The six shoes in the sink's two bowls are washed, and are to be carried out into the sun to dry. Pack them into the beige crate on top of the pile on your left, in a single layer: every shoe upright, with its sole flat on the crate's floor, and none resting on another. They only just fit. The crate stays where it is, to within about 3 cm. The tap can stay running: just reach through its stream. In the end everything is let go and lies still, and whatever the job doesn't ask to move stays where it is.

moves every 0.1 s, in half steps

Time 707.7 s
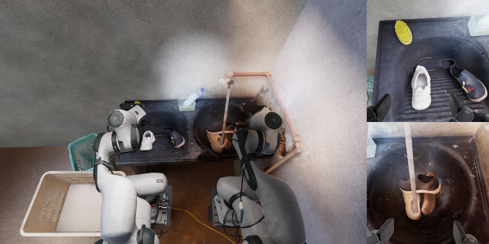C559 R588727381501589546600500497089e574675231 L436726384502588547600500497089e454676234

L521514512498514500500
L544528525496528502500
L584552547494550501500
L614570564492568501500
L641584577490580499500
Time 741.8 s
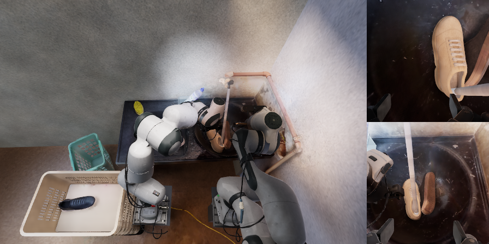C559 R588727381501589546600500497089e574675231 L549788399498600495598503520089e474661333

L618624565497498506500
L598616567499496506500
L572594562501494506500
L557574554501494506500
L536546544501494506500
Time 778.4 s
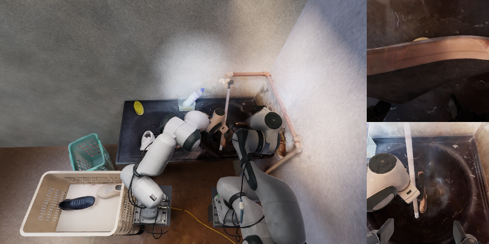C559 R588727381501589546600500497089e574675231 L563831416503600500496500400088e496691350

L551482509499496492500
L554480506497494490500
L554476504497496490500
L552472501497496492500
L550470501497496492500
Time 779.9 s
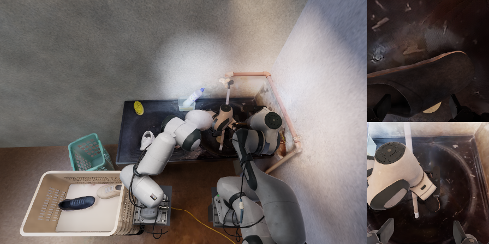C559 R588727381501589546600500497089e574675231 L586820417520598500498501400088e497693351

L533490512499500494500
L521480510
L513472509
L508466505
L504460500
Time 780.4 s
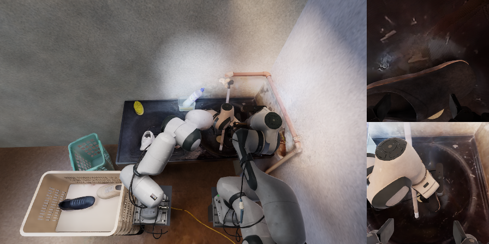C559 R588727381501589546600500497089e574675231 L591816419523597502498502400088e497693351

L498460496492472499500
L493464491488446499500
L485468488482420496500
L479470486482404496500
L477476486484396498500
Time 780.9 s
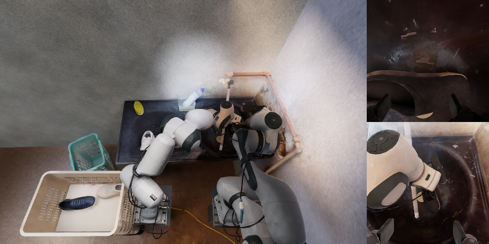C559 R588727381501589546600500497089e574675231 L591810419526596503534494406088e497689348

L478482484484392498500
L478486484484390498500
L480490484484390498500
L477492488486390497500
L479492488486388495500
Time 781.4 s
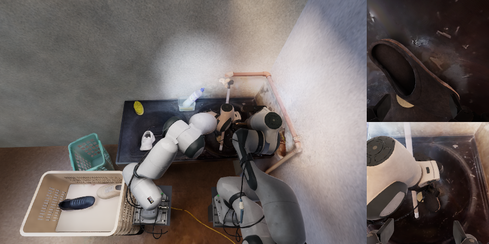C559 R588727381501589546600500497089e574675231 L588809418523597510585485449088e501685340

L481492488489392493500
L481490488489394493500
L485492488491412493500
L487492491493426493500
L491494491496452496500
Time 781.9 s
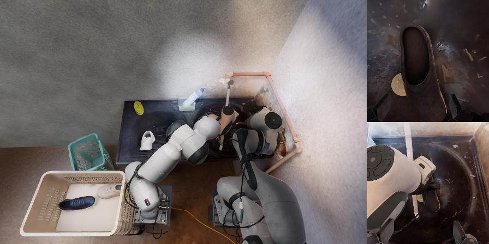C559 R588727381501589546600500497089e574675231 L586808417520597516598480499088e505683334

L493494493498472496500
L495496493500484498500
L497496494500490498500
L497496494500494500500
L499494492
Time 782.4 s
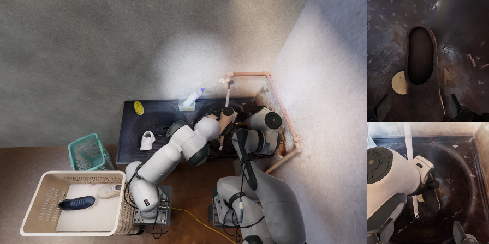C559 R588727381501589546600500497089e574675231 L585808417519597517597479510088e505683332

L501494492
L501496494
hold
hold
L498502504
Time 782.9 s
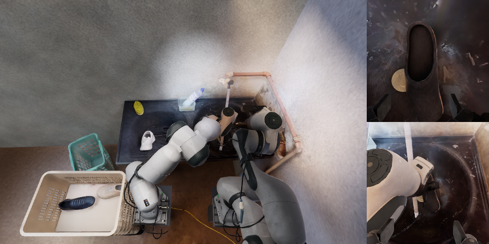C559 R588727381501589546600500497089e574675231 L585807416519597517597479511088e505682332

L498502504
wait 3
L503522506496498502500
L507542509490494503500
L511562511490494503500
L519574514490496503500
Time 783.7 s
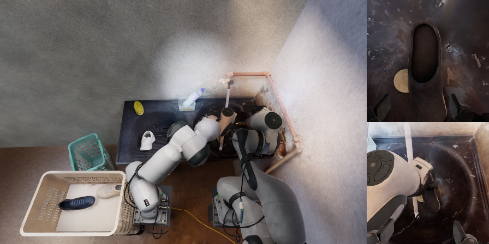C559 R588727381501589546600500497089e574675231 L584811416518597516597480514088e506684333

L526580517492498501500
L530582517494498499500
L532578517494498499500
L534574518
L534564518
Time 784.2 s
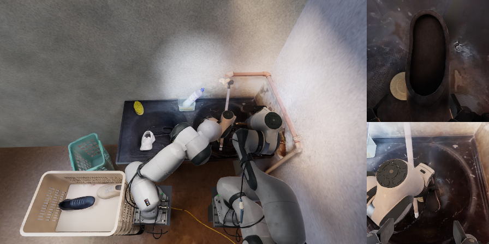C559 R588727381501589546600500497089e574675231 L585823417515598514597483514088e509692336

L532556517
L529540515496498496500
L525526515497498494500
L519522512496498496500
L519516510496498496500
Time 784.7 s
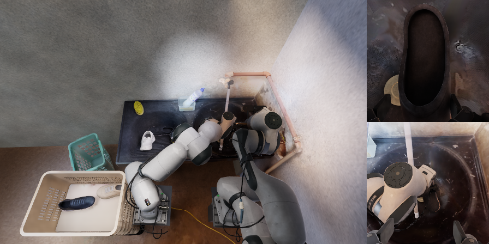C559 R588727381501589546600500497089e574675231 L587827418516598514597482514089e511697338

L517516510
L517516510
L515514508
L514510503
L510506501
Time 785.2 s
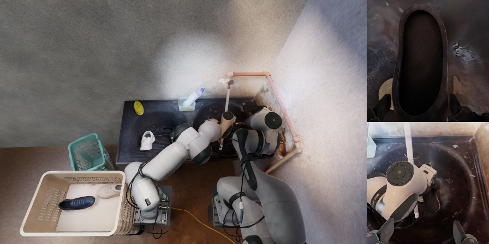C559 R588727381501589546600500497089e574675231 L588829420517598514597481516089e511699339

L506500499
L500496496
L496496496
L494496495
L494496495
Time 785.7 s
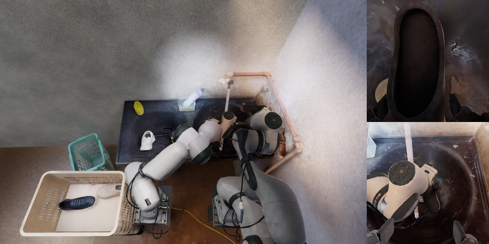C559 R588727381501589546600500497089e574675231 L589829420517598513597481516089e511700340

L494496497
L494496497
L494496497
L496496498
L496496498
L492492497500500502500
L490486495499500506500
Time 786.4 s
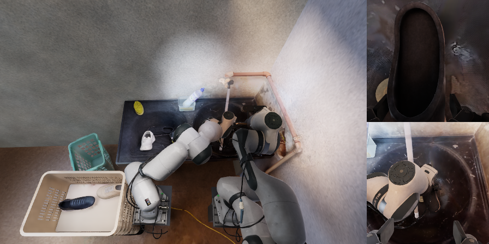C559 R588727381501589546600500497089e574675231 L589829419517598513597481515089e511700340

L490486497499500506500
L490486497501500506500
L492490497501500506500
L492496497
L494498497
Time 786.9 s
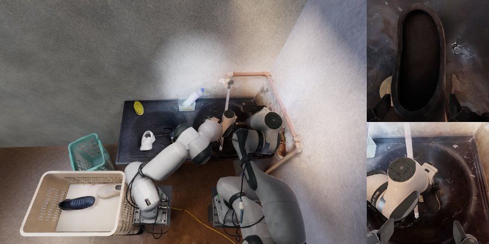C559 R588727381501589546600500497089e574675231 L589827419516598511597483516089e511699339

L494500499
L494500501
L496500500
L496500500
L496502500
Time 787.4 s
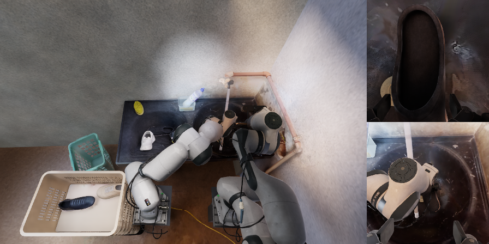C559 R588727381501589546600500497089e574675231 L588827419515598512598484515089e512699338

L496502500
L496502500
hold
hold
hold
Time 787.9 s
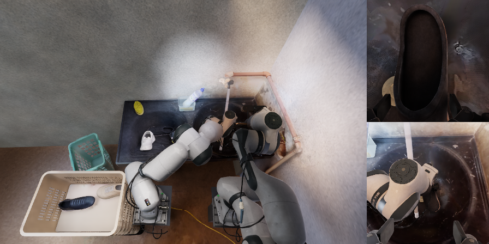C559 R588727381501589546600500497089e574675231 L588827419514598512598485516089e512699338

hold
hold
L502498500500500498460
L502498500500500498460
L502496500500500498460
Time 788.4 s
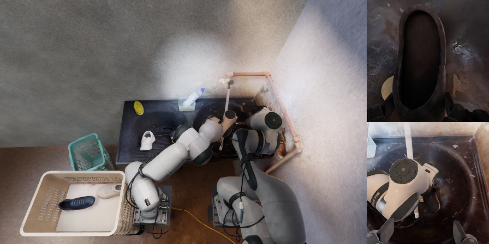C559 R588727381501589546600500497089e574675231 L588826419514598513598484515071e512699338

L500500500500500500460
L500506500500500500460
L502506500500500500460
L502506500500500500460
L502506500500500500460
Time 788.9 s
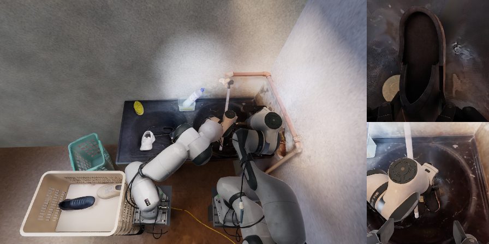C559 R588727381501589546600500497089e574675231 L588826419514598513598484515058e511697338

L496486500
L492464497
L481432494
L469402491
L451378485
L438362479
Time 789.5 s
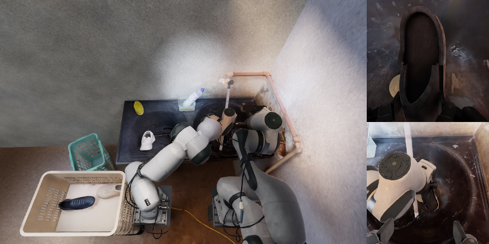C559 R588727381501589546600500497089e574675231 L585817419514598513597484516058e508691336

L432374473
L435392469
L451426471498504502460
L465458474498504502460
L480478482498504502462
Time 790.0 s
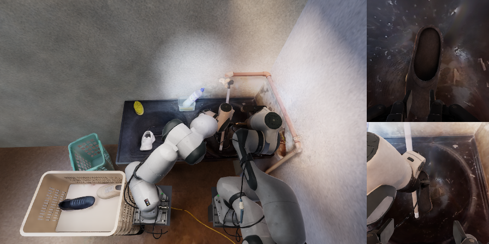C559 R588727381501589546600500497089e574675231 L577803416515598513597483518026e501678332

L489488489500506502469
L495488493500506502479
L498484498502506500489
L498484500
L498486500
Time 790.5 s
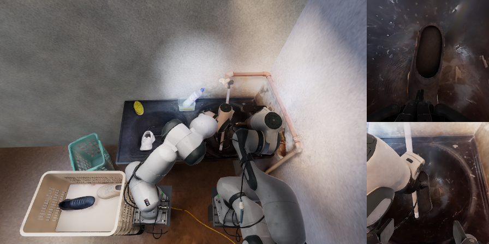C559 R588727381501589546600500497089e574675231 L576802415514598513597484516000e501677331

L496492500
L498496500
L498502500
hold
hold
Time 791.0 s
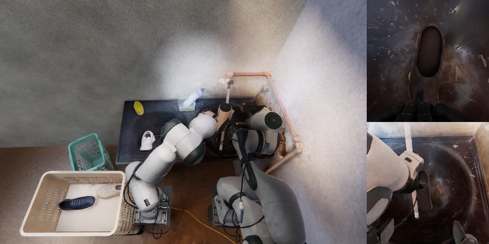C559 R588727381501589546600500497089e574675231 L576801415514598513597484515000e500676331

hold
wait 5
L502502502500500500540
L502502502500500500540
L502502502500500500540
L502502502500500500540
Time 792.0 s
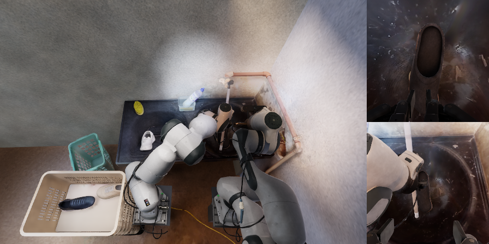C559 R588727381501589546600500497089e574675231 L576802415514598513597484515021e500676331

L502502502500500500540
L502502502500500500540
L502502502500500500540
L502502502500500500539
L502502502500500500530
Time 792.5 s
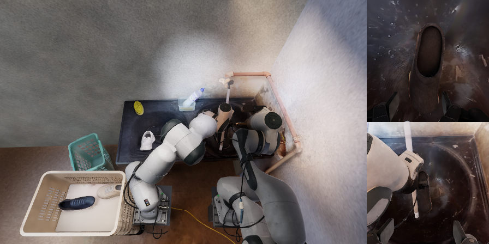C559 R588727381501589546600500497089e574675231 L576802415514598513597484515068e500676331

L502502502500500500520
L502500502500500500511
L504500502
hold
hold
hold
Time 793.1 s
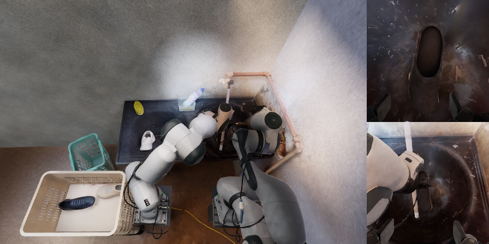C559 R588727381501589546600500497089e574675231 L576802415514598513597484515089e500676331

hold
hold
hold
hold
L500504500498500502500
L502508502498502504500
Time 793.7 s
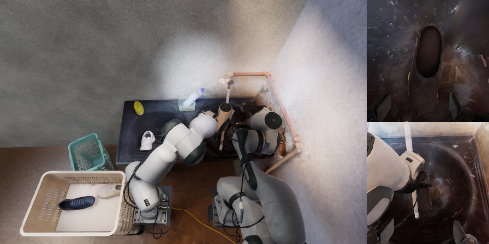C559 R588727381501589546600500497089e574675231 L576802415514598513598484515089e501677331

L505516507497504506500
L507524511497506508500
L514540518497510512500
L520554524494512515500
L523562527494514515500
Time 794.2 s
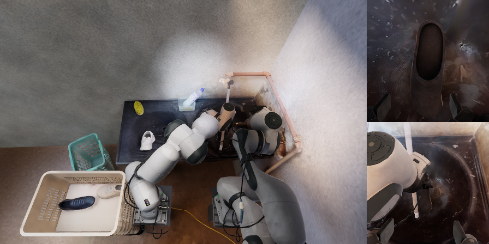C559 R588727381501589546600500497089e574675231 L577807416507599509599492511089e504682333

L527566529494514515500
L523566527497512510500
L520566522499508506500
L516564518502506502500
L513560511504504500500
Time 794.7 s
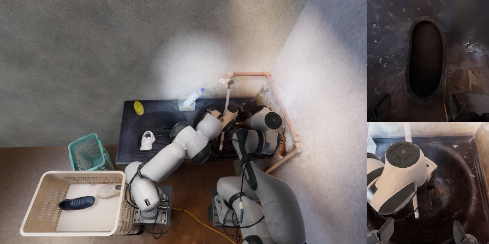C559 R588727381501589546600500497089e574675231 L579819419501600508600499506089e509693338

L511556509506502499500
L513554511508502497500
L513546511509500495500
L513540509511500495500
L513526507508500497500
